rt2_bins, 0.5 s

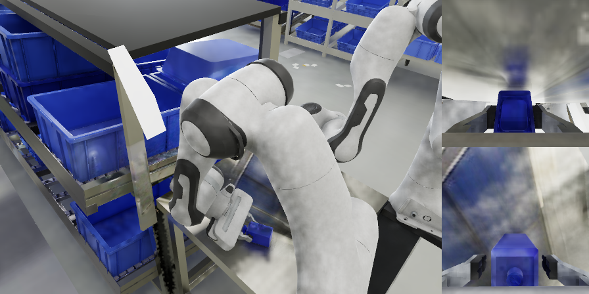R 322 -62 61, 0 0 -100, -50 -87 0, 72. L 288 204 33, -78 -38 -49, 43 -90 0, 41. Camera -106 695 843, 58 -54 -61, -68 -73 0

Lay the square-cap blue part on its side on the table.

0 128 128 128 128 128 128 19 128 128 128 128 128 128 255
